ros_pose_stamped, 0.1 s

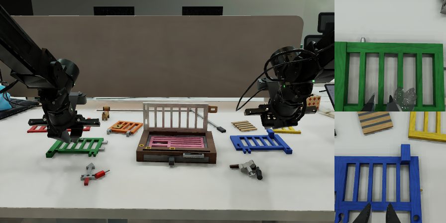R 456 -256 68, 65 -1 -76, 1 -100 2, 18. L 454 266 30, 50 2 -86, 2 -100 -2, 14. Camera -228 17 343, 95 0 -32, 0 -100 0
right_pose: {position: {x: 0.4560, y: -0.2560, z: 0.0683}, orientation: {x: 0.939, y: 0.008, z: 0.344, w: 0.007}}
right_gripper: {position: 0.0177}
left_pose: {position: {x: 0.4535, y: 0.2662, z: 0.0299}, orientation: {x: -0.965, y: -0.007, z: -0.261, w: 0.011}}
left_gripper: {position: 0.0136}

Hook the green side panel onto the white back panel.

right_pose: {position: {x: 0.4557, y: -0.2559, z: 0.0681}, orientation: {x: 0.939, y: 0.008, z: 0.344, w: 0.007}}
right_gripper: {position: 0.0169}
left_pose: {position: {x: 0.4590, y: 0.2675, z: 0.0217}, orientation: {x: -0.965, y: -0.003, z: -0.262, w: 0.013}}
left_gripper: {position: 0.0127}
